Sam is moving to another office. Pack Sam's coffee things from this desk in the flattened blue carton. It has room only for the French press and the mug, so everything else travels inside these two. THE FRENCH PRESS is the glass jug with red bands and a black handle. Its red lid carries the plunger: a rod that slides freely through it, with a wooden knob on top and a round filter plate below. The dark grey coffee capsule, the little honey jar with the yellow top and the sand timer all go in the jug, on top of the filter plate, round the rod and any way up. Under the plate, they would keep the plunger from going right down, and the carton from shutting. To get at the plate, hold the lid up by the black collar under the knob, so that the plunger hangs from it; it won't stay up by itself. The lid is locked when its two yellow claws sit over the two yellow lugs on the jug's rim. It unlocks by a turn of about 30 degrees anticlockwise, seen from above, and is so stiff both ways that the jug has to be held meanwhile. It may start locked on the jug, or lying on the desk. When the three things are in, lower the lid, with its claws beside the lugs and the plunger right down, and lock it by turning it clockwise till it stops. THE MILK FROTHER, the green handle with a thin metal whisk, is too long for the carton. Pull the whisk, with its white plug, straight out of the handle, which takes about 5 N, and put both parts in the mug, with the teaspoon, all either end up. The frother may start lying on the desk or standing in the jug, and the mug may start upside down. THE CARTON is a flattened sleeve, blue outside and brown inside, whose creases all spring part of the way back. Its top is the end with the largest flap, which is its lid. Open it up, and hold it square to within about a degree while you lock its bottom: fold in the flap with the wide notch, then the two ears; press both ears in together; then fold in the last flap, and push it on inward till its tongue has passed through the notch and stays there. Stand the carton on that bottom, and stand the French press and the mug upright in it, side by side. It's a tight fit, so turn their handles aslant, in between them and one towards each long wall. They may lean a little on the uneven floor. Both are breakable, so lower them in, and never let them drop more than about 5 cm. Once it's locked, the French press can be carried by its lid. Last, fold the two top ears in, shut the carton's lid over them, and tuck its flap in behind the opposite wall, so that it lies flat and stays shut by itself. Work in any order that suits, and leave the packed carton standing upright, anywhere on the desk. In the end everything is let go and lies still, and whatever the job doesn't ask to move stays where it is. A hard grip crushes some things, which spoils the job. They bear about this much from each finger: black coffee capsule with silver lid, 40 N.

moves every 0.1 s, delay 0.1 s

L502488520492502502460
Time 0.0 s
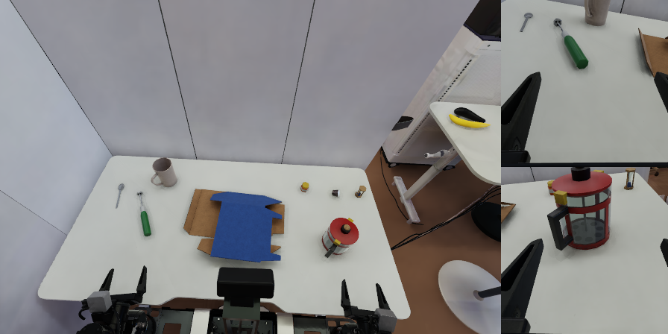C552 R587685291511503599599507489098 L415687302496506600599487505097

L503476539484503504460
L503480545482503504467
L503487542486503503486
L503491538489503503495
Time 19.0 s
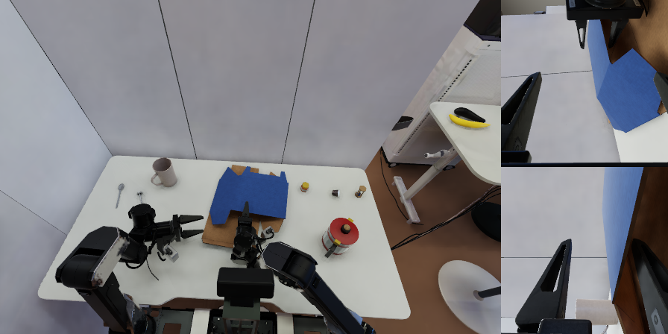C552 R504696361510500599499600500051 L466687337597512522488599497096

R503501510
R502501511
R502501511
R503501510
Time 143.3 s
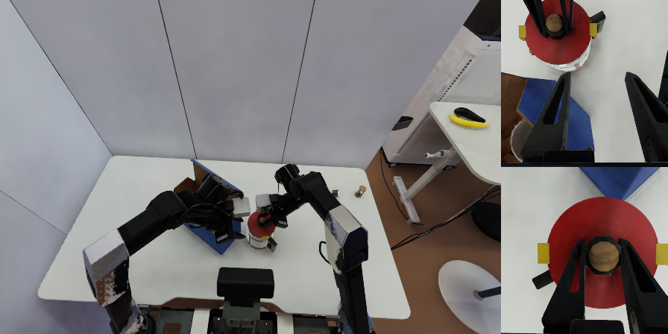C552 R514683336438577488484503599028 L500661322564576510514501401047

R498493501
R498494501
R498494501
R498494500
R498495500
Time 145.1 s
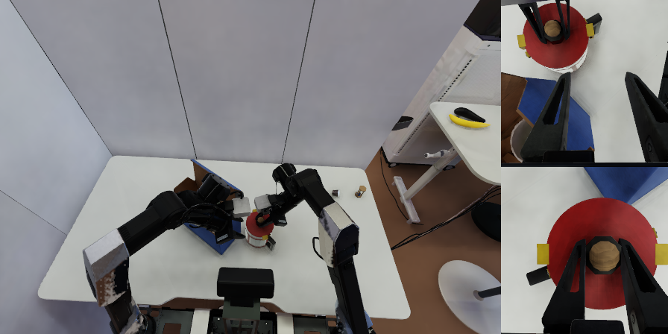C552 R512684337437576482471499596028 L500661322564576510514501401047

R502503499
R502503499
R502503499
R502504499
R502503499
R502503499
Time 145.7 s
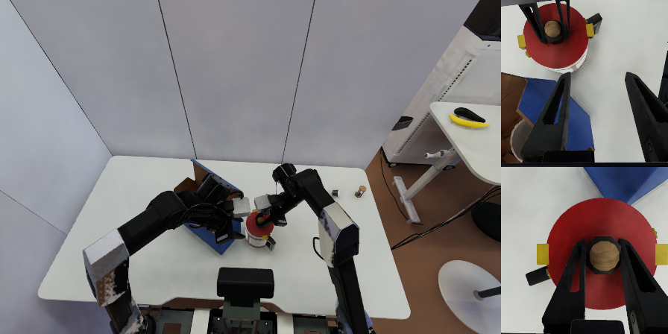C552 R512684337437576482471499596028 L500661322564576510514501401047

R502502499
hold
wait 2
R500500500499501500517
R500500500499500500517
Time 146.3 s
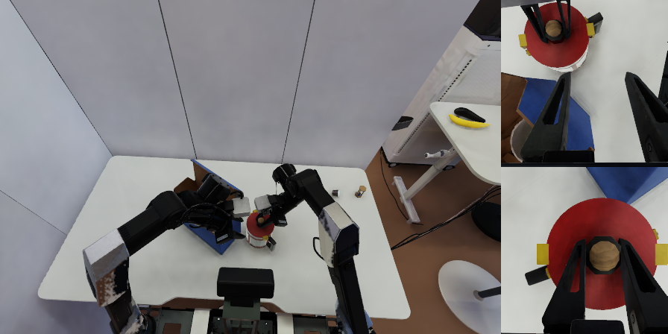C552 R513684337438576482471499596029 L500661322564576510514501401047

R500500500500500500514
R499500502
hold
hold
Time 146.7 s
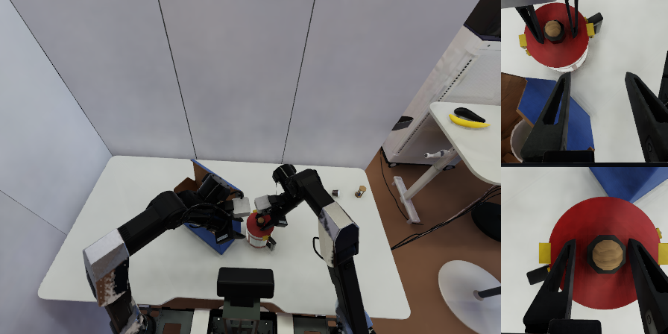C552 R513685336438576481471501596044 L500661322564576510514501401047

hold
R507493503498505506500
R515486506497510511500
R523484506498515511500
R523483504500517510500
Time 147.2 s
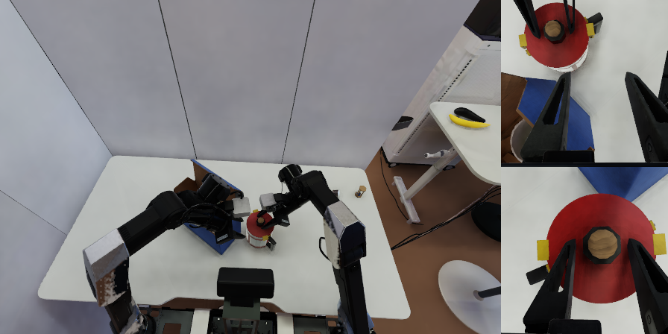C552 R514684337432571482476502597044 L500661322564576510514501401047

R522483500501516509500
R522483500502516509500
R520485497504517509500
R518486494505518508500
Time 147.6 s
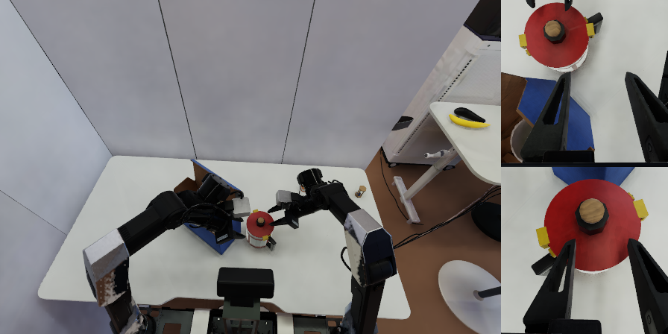C552 R522680340421561501503502600044 L500661322564576510514501401047

R516486489506517507500
R515486488507517506500
R513489484507517506500
R511491481506517506500
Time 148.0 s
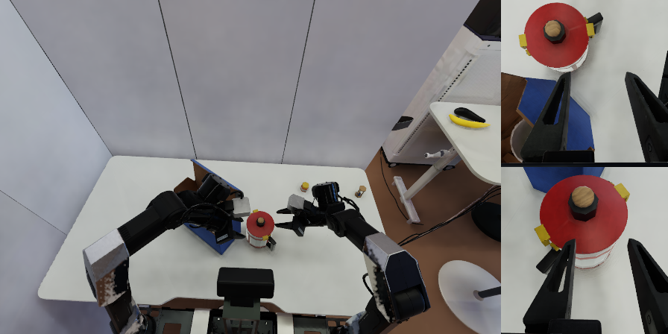C552 R528678338419553525529498596044 L500661322564576510514501401047

R508497474506517506500
R504501468506516505500
R501506462506514505500
R498507463506512505500
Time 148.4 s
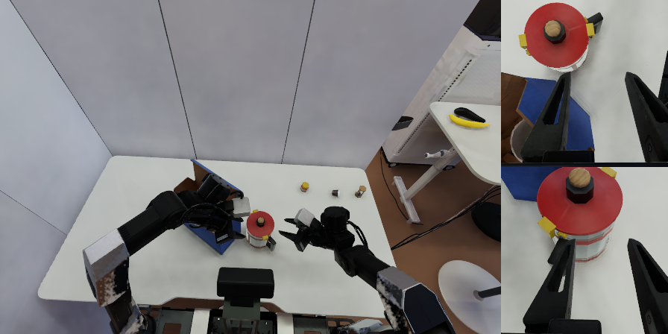C552 R532680331427547550555496583044 L500661322564576510514501401047

R496506469505506504500
R494507475504505504500
R495509482503508505500
R493511481501506505500
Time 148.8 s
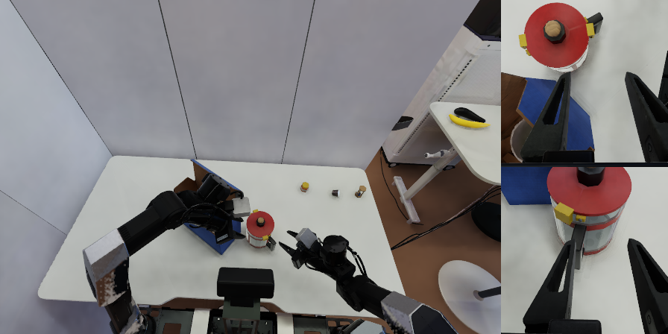C552 R533683324435539566569494572044 L500661322564576510514501401047

R493509485500502503500
R493508489500501502500
R494509493499504502500
R493510492499503502500
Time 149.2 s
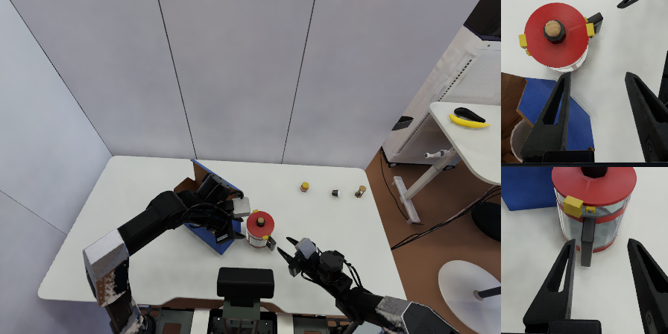C552 R532686320439534572576497565044 L500661322564576510514501401047

R492511492499502501500
R493511493499503501500
R493511493499503502500
R494509493
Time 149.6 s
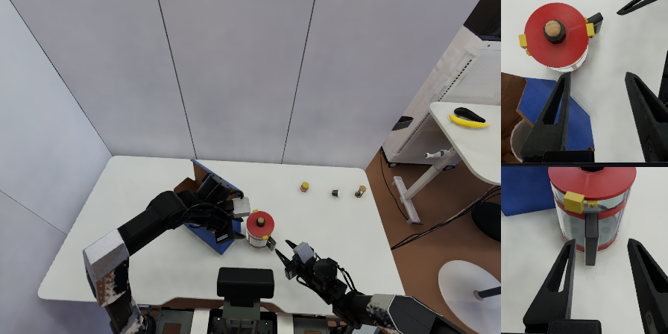C552 R531688319444531577580499559044 L500661322564576510514501401047

R496508495
R497504497
R498501498
R499501498
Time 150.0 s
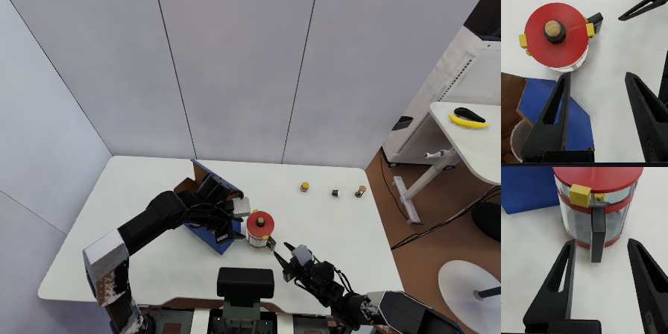C552 R530690318444532576580500559044 L500661322564576510514501401047

hold
hold
R494505506499499499500
R490508511
R491509512498499499500
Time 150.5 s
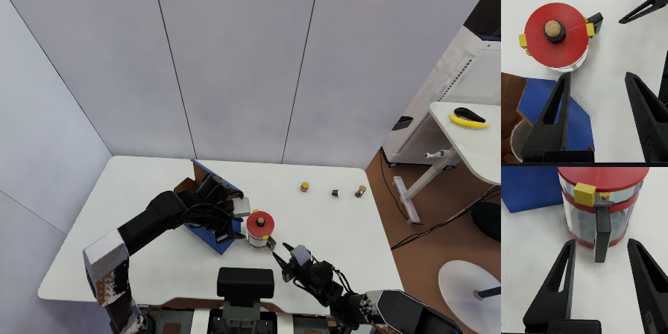C552 R528690318443532575580500561044 L500661322564576510514501401047

R493510512
R494508512
R494507511
R495506509
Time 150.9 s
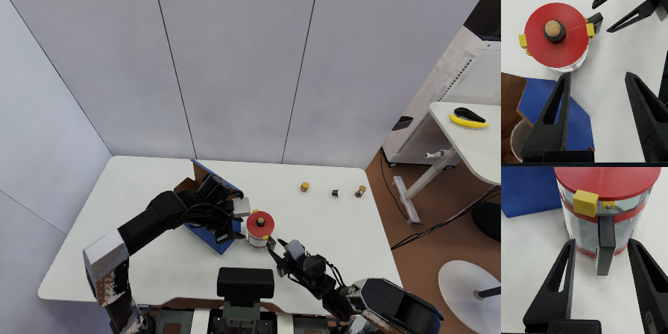C552 R525693322442533574579501561044 L500661322564576510514501401047

R496505508
R497503507
R497503507
R496503507
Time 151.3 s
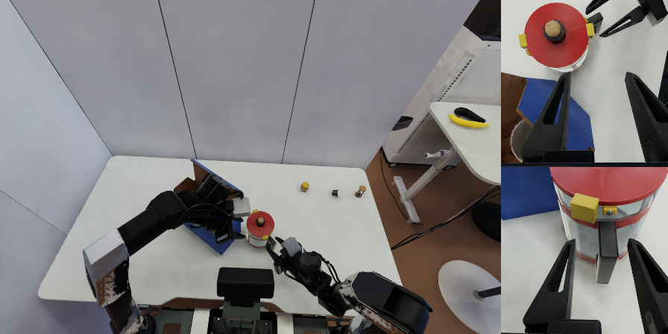C552 R523694324442534574579501561044 L500661322564576510514501401047

R497503506
R499502504
R501501502
R501500502501501500460
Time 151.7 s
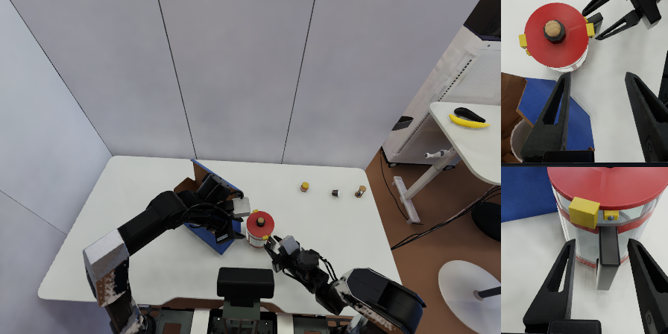C552 R522695326442534574579501561044 L500661322564576510514501401047

R501499502501501500460
R501501501500500499472
R500500500500499500487
R500501500500500500487
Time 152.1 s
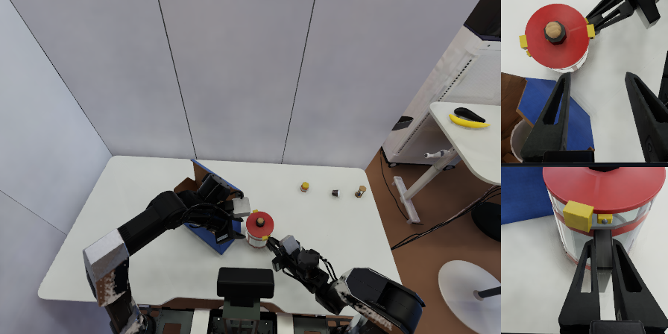C552 R522694326443533575580501561014 L500661322564576510514501401047

R500501500500500500487
hold
hold
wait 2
R499497493500502500490
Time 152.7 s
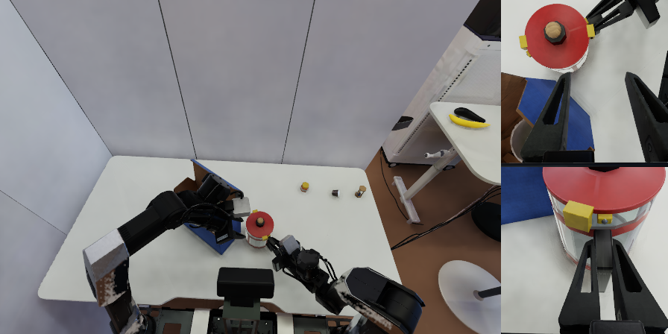C552 R522694326442533575579501561014 L500661322564576510514501401047

R499494486500503500490
R497494477500504500490
R495495472500505501490
R492495469501504501490 L505509500499500501500
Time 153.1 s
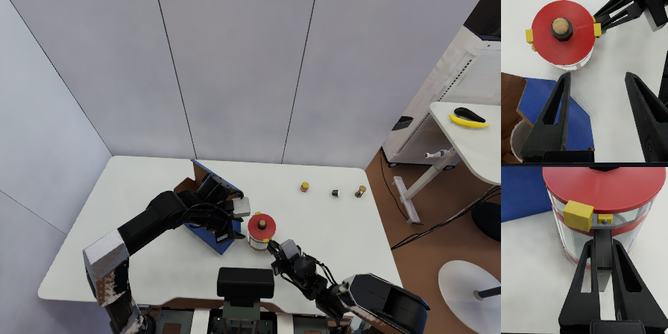C552 R523694323450534580585500553014 L500661322564576510514501401047

R490496467501503501490 L510517501499499502500
R490498475 L512522501498498503500
R491500483500496501490 L511519500
R495501491500497501490 L508515500
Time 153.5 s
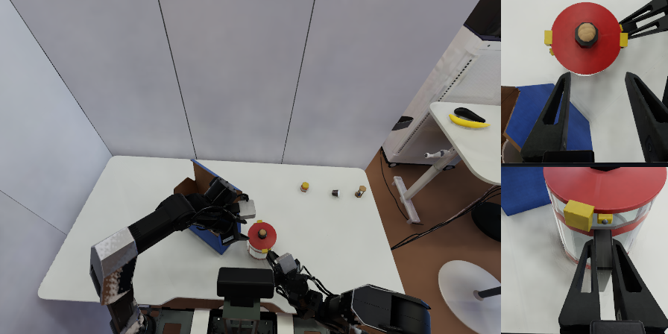C552 R522694314456534583588499547014 L504667322562578510515500401047

R498501495 L504508500
R498500497 L504507500500499501500
R498500497 L504509499
R498500498 L504511498498500502500
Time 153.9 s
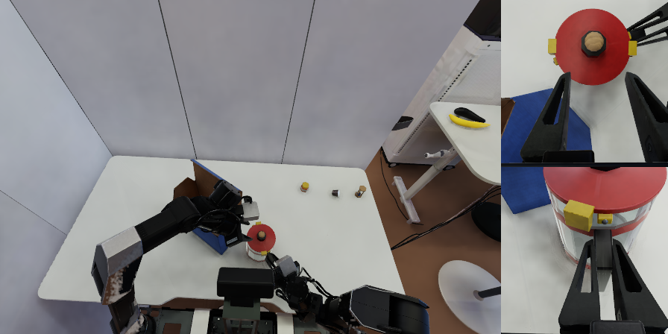C552 R521694313455533583588500548014 L506669323563577512516502401047

R498500498 L503513498497500503500
R499500498 L504515498497500503500
R499500498 L505518499497499504500
L503518498496500504500
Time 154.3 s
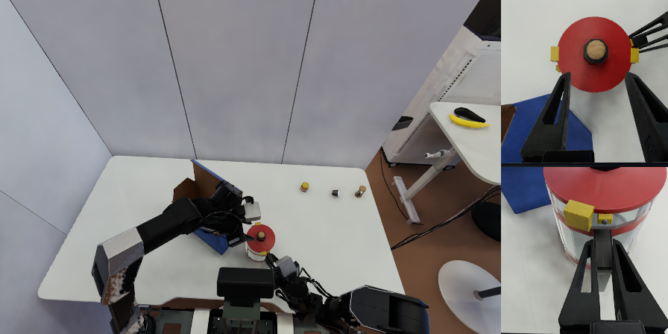C552 R521694313454533582587500549014 L507669323563576513517503401047

L502518497496500504500
L501518497496500504500
L500518497495500505500
L498518496495500505500
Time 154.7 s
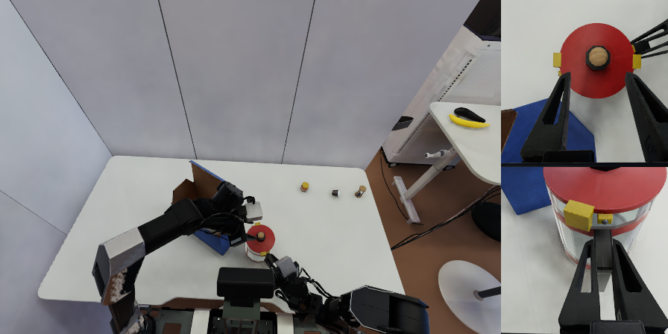C552 R521694313454533582587500549014 L508669324564576514517504402047

L499518496495500505500
L499518497495500505500
L499518497495500505500
L499518497495500505500
L499518497495500505500
L499518497495500505500
L499518497495500505500
L499518497495500505500
L499518497495500505500
L499507497495500505500
L500496496495500505500
L508496498497501503500
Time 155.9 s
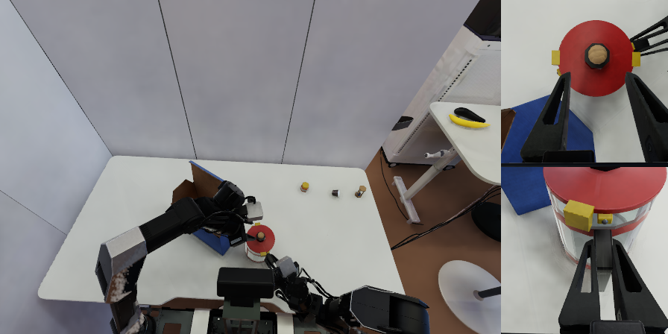C552 R521694313454533582587500549014 L508670323561578512517502402047

L515497501499502501500
L515503502
L511508502500502500500
L508508500
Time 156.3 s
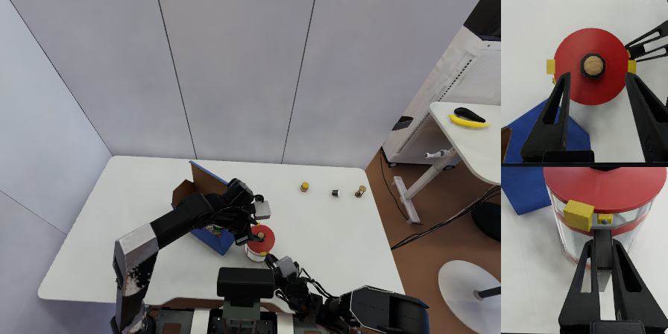C552 R521694313454533582587500549014 L512670323560580509515500401047

L505505500
L503505499
L502506499
L501508499
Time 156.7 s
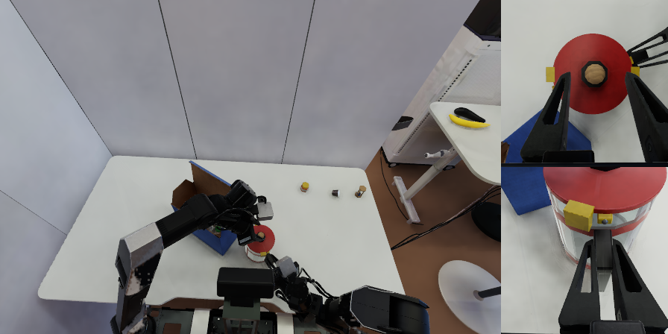C552 R521694313454533582587500549014 L514672324560580509515500401047

L501508499
L501506499
L501503499
hold
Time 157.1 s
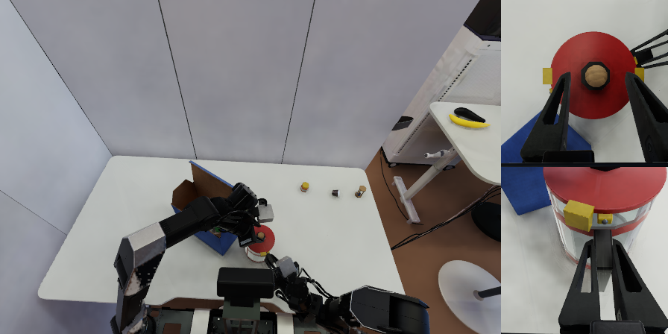C552 R521694313454533582587500549014 L514676324559580509515500401047

hold
hold
hold
hold
hold
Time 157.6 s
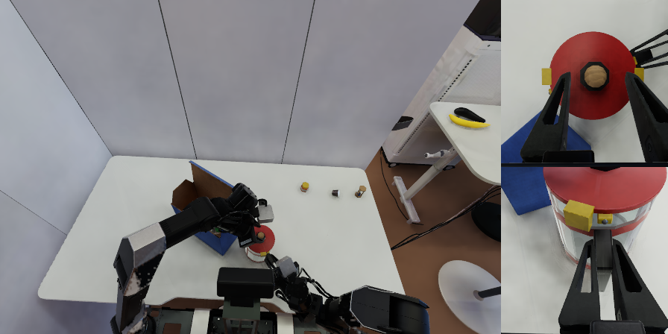C552 R521694313454533582587500549014 L515676324560580509515500401047

hold
L501508500
L502515501
L501517500
L501512500
L501509501
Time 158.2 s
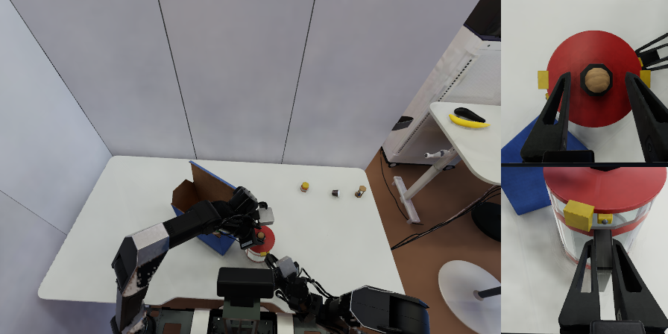C552 R521694313454533582587500549014 L515680324560580509514500401047

L501509501
L501510500
L500507500
L501506500
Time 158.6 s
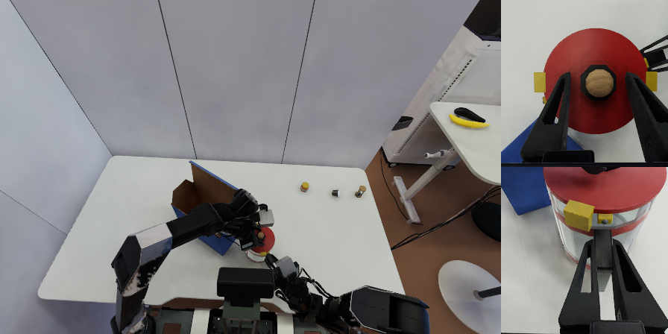C552 R521694313454533582587500549014 L516683324560580509514500401047

L501507501
L501508500
L500505500
L499504499
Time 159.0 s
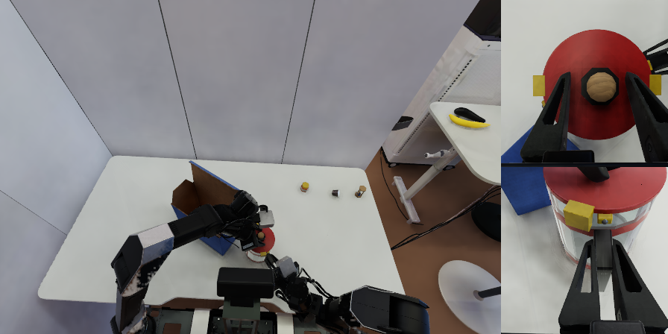C552 R521694313454533582587500549014 L516684324561579510514501401047

L499504499499500500460
L499504499499500500460
L498505499499500501467
L498504500499499502473
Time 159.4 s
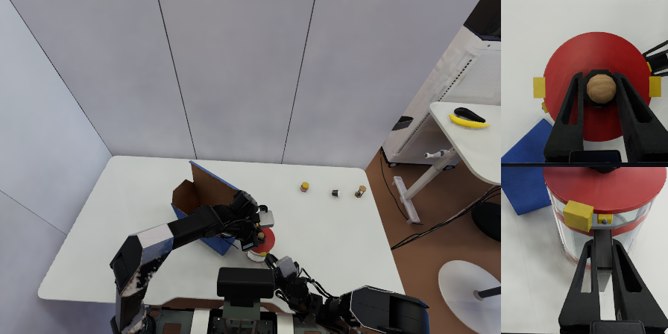C552 R521694313454533582587500549014 L517684324562578510514501401028

L498504499499500501473
L498504499499500501473
L499504499
L499504499
L499504499
L499503499
L499503499
L499503499
L499503499
L499503499
L499503499
L499503499
L499503499
L499503500
L499503499
L499497499
L499492499
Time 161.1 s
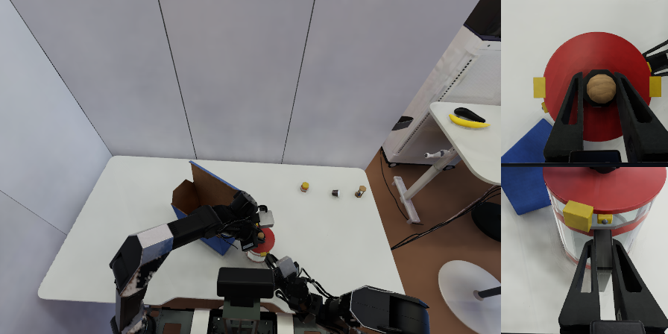C552 R521694313453533582587500549014 L517684324562578510514501401028

R500500500500500500523 L499484500
R500500501500500500523 L500477500500498500490
R506496492500500500517 L502466501502497497490
R510491484 L505459503504497495490
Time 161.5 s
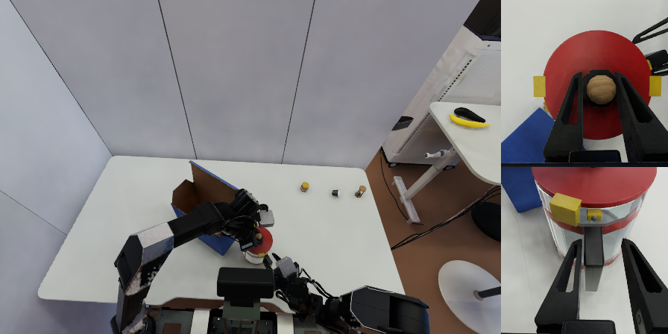C552 R521695312454534582587500549035 L515683323556582507516497401028

R512486477 L506453504505498494490
R511483475501498503500 L506453505505497494490
R520472489504498502514 L507454505504497494490
R529461503507498502514 L507454504505497493490
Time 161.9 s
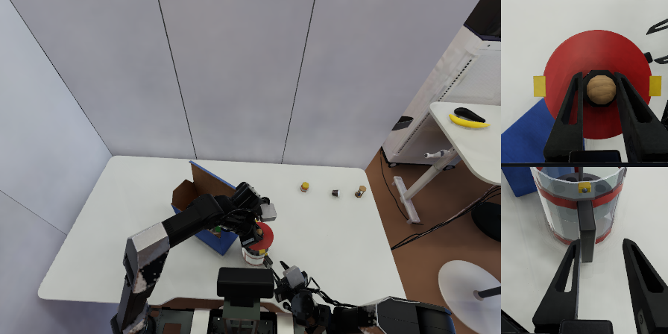C552 R527693305456536582587496549040 L514673323555583509520497402028

R530465521506502504508 L506464505505498493490
R528475532504505505500 L506475504505500493490
R528485538502507501500 L505481504504500494490
R528491541501508499500 L505482504504500494490
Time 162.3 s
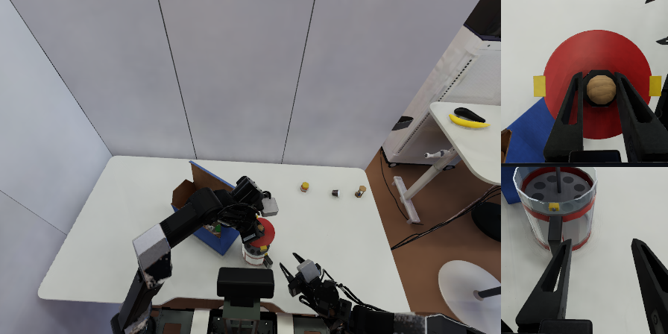C552 R535686310452533581585494553051 L515667323555583510521497402028

R529494543501509498500 L505482504505500493490
R529498543500509498500 L504482503505500493490
R528501543499508497500 L502485502504500495490
R527503543499507496500 L501491501502500497490
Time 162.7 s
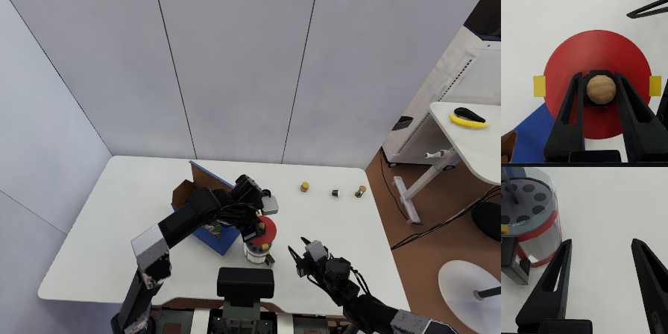C552 R543684322456535582586492550051 L516665324558581512522499402028

R527504542498506496500 L502496501
R527506541497505496500 L501498501
R528508541497505496500 L501498501
R528509540497504496500
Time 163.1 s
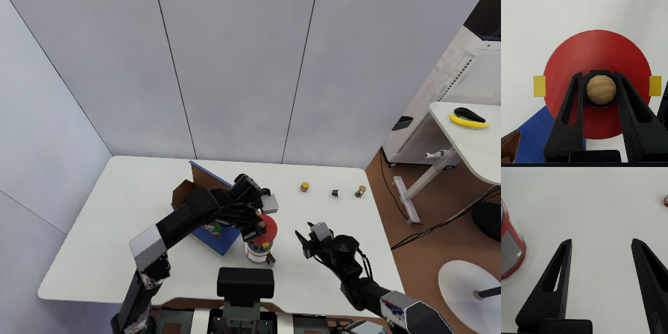C552 R551685335459539582587489549051 L516663324559580513522500402028

R527511539496502496500
R527511539495501497500
R527511538495501498500
R526512538495499498500
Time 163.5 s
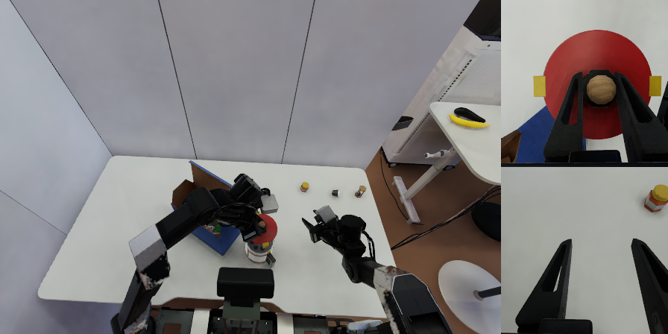C552 R558688348459544580585488551051 L516663324559580513522500402028

R524514538495497499500
R524514539495497499500
R523516539495496500500
R521517539495494502500
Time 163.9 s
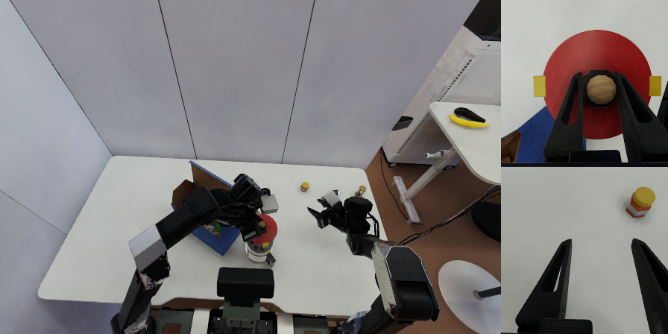C552 R565691360453549574581490558051 L516663324559580513521500402028

R519518536495494502500
R515515525496497501500
R512513521497497501500
R508509520498495502500
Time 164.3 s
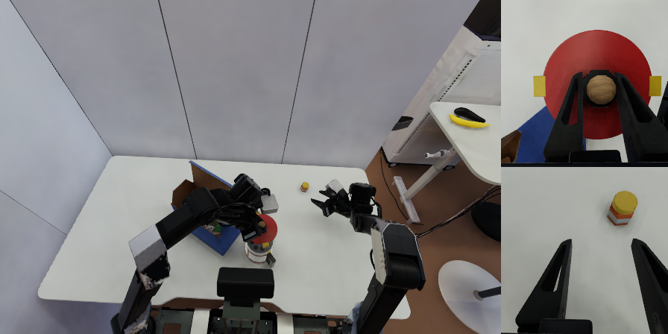C552 R570695371446551567576495565051 L516663324559580513521500402028

R508508520499496502500
R508509516498497501500
R507508513499497501500
R506505512
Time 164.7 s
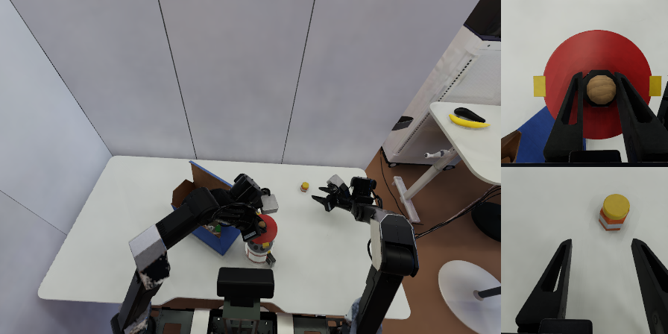C552 R572697376440551562572499570051 L516663324559580513521500402028

R505505510499499500500
R504504509499498500500
R504503510500497501500
R505503510
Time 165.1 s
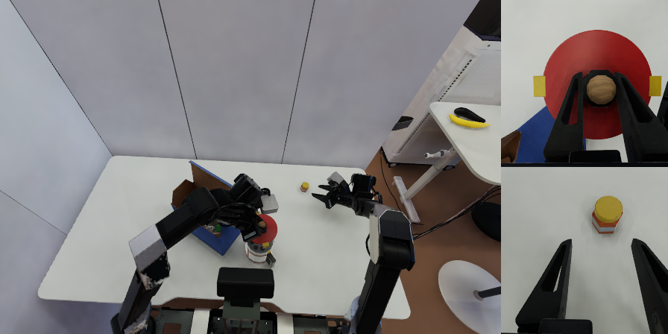C552 R573698380438551560569501572051 L516663324559580513521500402028

R505503507
R503502503
R502500501
R502499501
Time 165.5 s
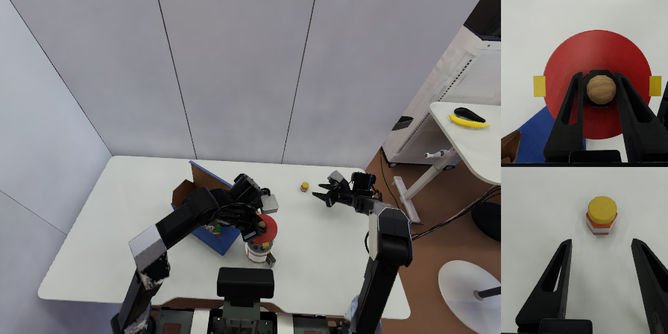C552 R574699381437551559569502572051 L516663324559580513521500402028

R502498502
R502498502
R502499501
hold
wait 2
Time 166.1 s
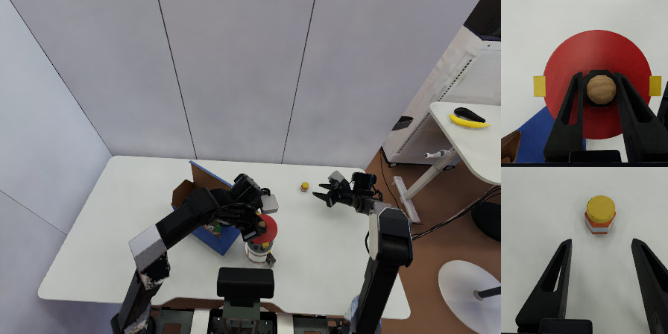C552 R574699381437551559569501572051 L516663324559580513521500402028

hold
R492505508
R485510515
R485511512
R484512509499498501500
R486511509
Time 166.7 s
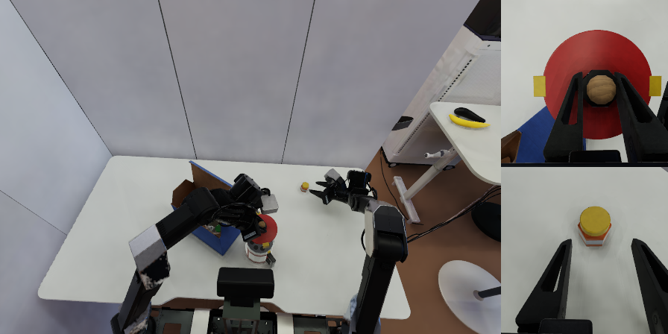C552 R572701385438550560569500572051 L516663324559580513521500402028

R486510508
R487509506
R489507505
R493504503
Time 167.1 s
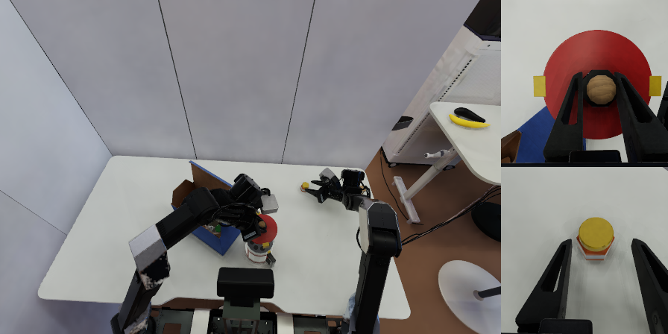C552 R568704389437550559569500573051 L516663324559580513521500402028

R493504503
R493504504
R492505504
R492506504
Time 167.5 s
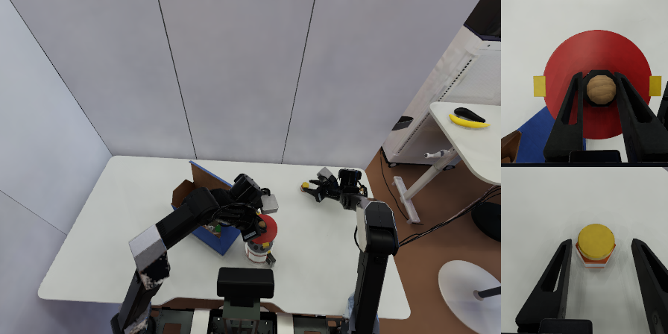C552 R567705390437550559569500573051 L516663324559580513521500402028

R494504502
R495502501
R496500500500500500491
R497500500500500500491
